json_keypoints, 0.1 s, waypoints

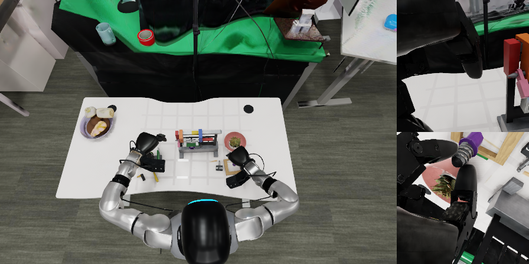R 290 -187 76, 13 -12 -98, 71 70 1, 16, tips -8 76 126, 1 102 124, -44 50 62. L 349 164 187, 9 -26 -96, -70 68 -24, 74, tips -18 -42 127, -21 -129 126, -52 -47 58. Camera 1 3 1077, 42 -2 -91, -8 -100 -2
{"right": {"points": [274.0, -173.5, 194.2, 276.8, -200.1, 75.9, 302.5, -174.7, 76.3], "thumb": [-8.0, 75.8, 126.0], "index": [1.3, 101.7, 124.4], "middle": [-43.8, 50.5, 62.0]}, "left": {"points": [338.3, 195.1, 302.6, 316.0, 196.0, 175.7, 381.3, 132.7, 198.4], "thumb": [-18.4, -42.5, 126.8], "index": [-20.9, -129.4, 125.9], "middle": [-51.6, -47.5, 58.4]}}

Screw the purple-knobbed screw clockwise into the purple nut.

{"right": {"points": [277.3, -171.1, 199.0, 283.9, -187.9, 79.9, 298.0, -173.8, 80.4], "index": [1.3, 101.8, 124.5]}, "left": {"points": [333.0, 199.3, 296.0, 310.5, 201.0, 168.3, 379.0, 134.8, 193.3], "thumb": [-18.2, -43.7, 126.9], "index": [-20.5, -128.1, 126.0]}}
